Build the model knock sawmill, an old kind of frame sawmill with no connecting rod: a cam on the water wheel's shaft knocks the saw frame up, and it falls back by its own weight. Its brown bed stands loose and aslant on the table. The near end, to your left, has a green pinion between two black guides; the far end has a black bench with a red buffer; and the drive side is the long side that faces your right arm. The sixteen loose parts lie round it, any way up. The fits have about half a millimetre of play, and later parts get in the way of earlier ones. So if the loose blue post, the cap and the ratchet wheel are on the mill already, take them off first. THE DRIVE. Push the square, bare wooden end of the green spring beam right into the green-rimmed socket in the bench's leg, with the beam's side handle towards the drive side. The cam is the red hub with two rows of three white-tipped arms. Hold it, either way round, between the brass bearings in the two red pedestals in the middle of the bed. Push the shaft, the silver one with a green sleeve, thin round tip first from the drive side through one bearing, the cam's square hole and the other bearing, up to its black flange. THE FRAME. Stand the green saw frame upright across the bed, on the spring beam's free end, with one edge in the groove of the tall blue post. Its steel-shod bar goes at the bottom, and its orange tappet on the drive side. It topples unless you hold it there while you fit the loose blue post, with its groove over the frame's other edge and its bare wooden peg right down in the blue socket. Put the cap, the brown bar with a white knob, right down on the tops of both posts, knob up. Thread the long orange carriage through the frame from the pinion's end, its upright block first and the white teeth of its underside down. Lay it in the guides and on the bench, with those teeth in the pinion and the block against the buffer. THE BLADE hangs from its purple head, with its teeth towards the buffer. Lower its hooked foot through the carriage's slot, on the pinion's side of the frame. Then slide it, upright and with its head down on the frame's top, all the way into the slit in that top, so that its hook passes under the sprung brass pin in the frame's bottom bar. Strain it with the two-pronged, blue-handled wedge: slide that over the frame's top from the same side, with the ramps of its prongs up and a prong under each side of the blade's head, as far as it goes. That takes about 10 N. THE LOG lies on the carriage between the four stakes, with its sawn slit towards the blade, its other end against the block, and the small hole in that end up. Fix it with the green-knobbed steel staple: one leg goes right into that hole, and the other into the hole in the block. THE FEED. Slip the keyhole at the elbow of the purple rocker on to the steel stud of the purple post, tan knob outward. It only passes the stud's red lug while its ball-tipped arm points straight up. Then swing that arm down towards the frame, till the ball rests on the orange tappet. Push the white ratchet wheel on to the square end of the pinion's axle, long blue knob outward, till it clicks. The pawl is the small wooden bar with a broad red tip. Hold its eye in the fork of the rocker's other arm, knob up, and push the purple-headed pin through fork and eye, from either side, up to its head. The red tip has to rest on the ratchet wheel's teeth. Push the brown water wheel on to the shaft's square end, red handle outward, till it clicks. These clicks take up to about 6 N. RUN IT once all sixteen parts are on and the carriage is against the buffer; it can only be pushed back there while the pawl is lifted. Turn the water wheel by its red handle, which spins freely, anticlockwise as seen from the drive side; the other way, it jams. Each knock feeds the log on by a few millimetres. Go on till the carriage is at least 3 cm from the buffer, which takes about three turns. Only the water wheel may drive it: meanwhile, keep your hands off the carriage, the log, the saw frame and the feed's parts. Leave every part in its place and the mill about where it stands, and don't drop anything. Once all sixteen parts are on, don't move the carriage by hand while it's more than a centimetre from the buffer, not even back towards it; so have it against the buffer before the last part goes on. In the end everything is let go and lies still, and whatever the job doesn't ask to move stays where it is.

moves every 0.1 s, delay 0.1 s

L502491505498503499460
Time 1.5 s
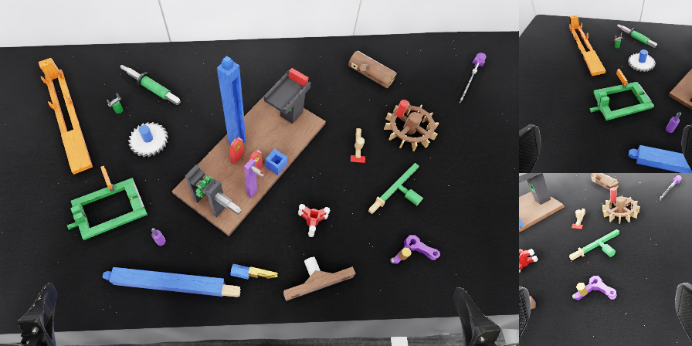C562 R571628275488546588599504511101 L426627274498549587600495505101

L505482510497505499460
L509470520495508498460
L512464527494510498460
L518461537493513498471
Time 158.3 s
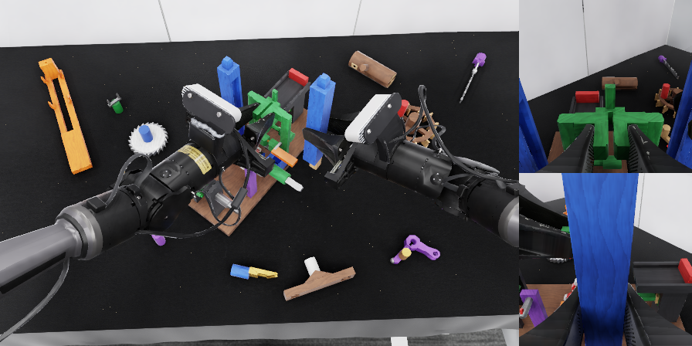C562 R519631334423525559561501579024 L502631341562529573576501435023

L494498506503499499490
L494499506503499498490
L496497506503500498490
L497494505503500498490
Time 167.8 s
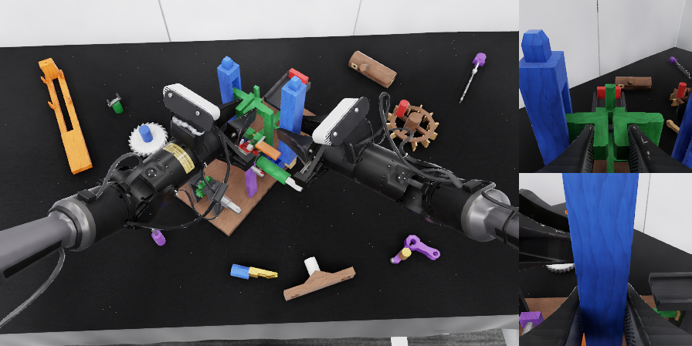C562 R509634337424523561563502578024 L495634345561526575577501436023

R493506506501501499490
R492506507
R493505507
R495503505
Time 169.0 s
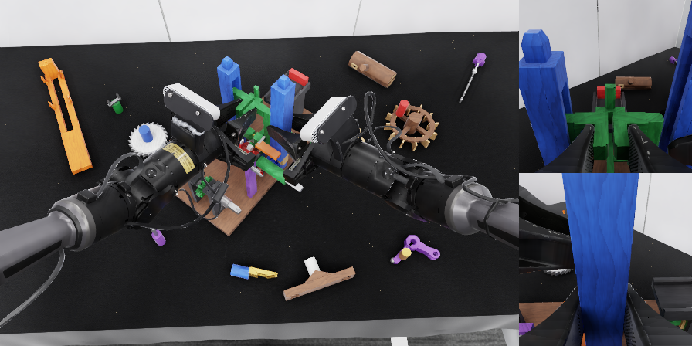C562 R506636339424522562563500577024 L495634345561526575577501436023

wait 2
R499501501
R498501501
R497501502
R497500502
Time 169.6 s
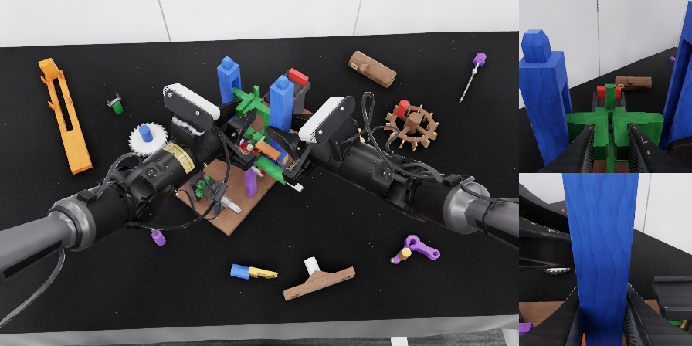C562 R505636339425523562563500577024 L495634345561526575577501436023

R496499503
R497499503
R497499503
R497500503
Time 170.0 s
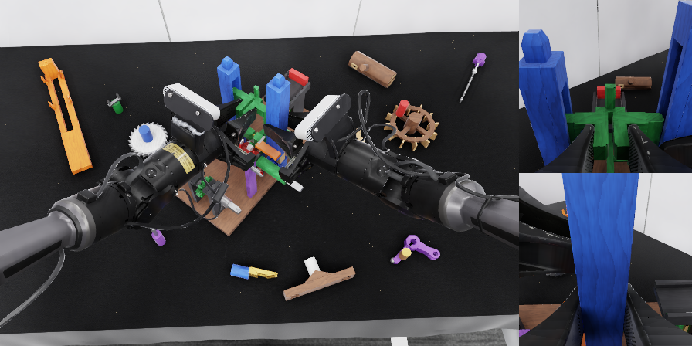C562 R504636340425523562563500577024 L495634345561526575577501436023

R498500502
hold
hold
hold
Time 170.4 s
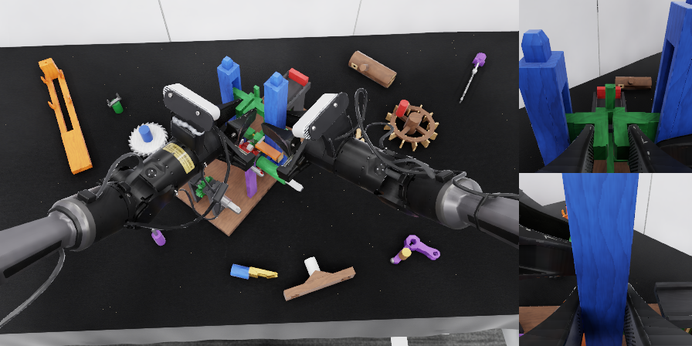C562 R504636341425523562563500577024 L495634345561526575577501436023

R499501500500499500508
R499503500
R499504500
R499504500
R499505499
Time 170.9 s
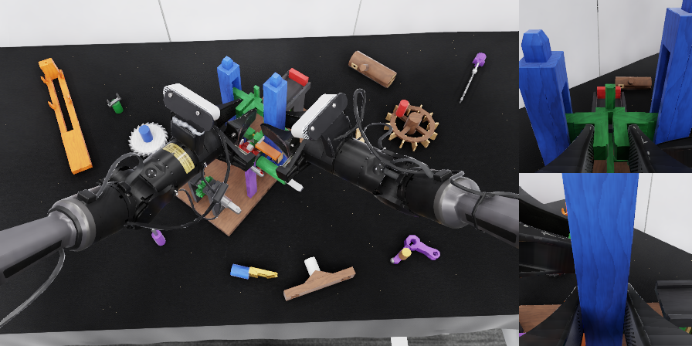C562 R503637341424523561563500578024 L495634345561526575577501436023

R499505499
R500507499
R500508499
R500508498
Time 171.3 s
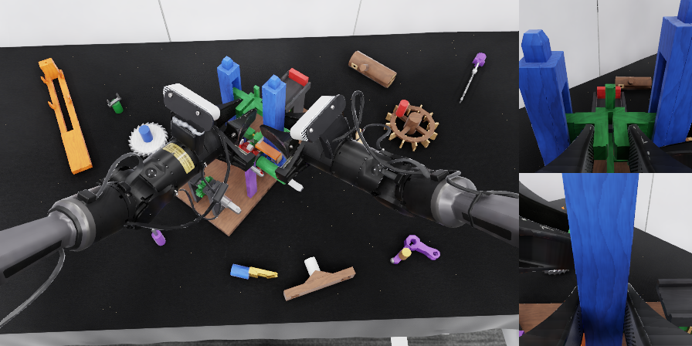C562 R503639341424523561563500578024 L495634345561526575577501436023

R500510498
R500512499
R500512498
R500513498
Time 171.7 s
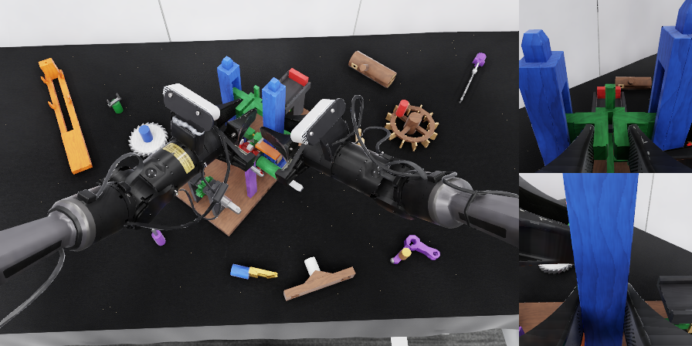C562 R503640341424522561563500578024 L495634345561526575577501436023

R500514499
R500512499
R501512498498500499500
R501513498497500498500
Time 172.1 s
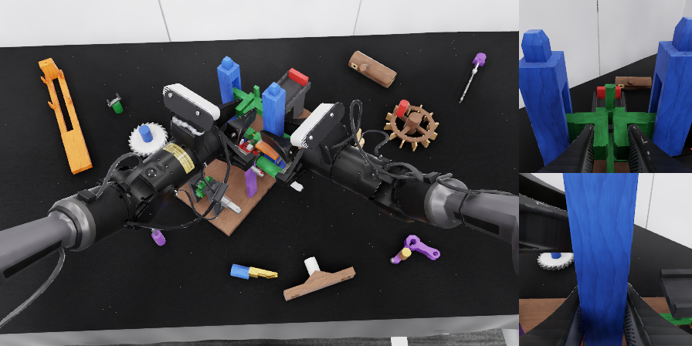C562 R503642341424522561563500578024 L495634345561526575577501436023

R502513498497500498500
R502515497497500498500
R503517497496500497500
R503516497496500497500
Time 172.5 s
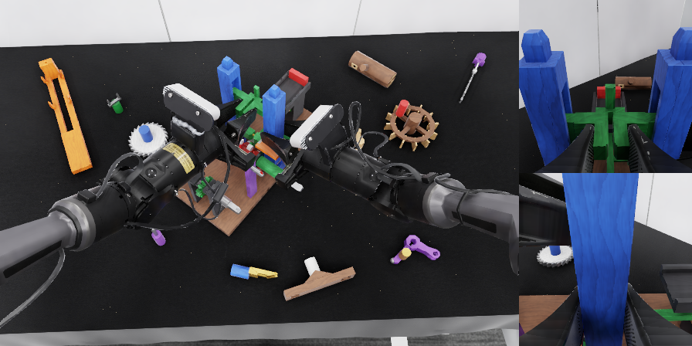C562 R503644341424523561563500578024 L495634345561526575577501436023

R503518496496501497500
R503520496495501497500
R504521496495501497500
R503521496495500496500
R503521496495500496500
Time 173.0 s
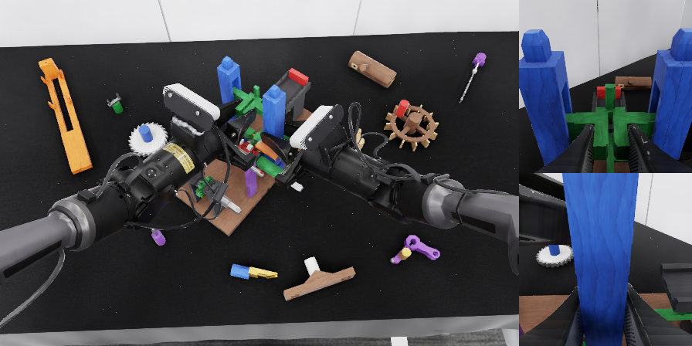C562 R503644341424523561563500578024 L495634345561526575577501436023

R503521496495500496500
R504521496495500496500
R503521496495500496500
R503521496495500496500
R503520496495500497500
R503520496495500497500
R502508498498500499524 L501500500500501500515
R500497500501500501524 L501499499500501500515
R505492496502500501513 L501499499500501500508
R510488491
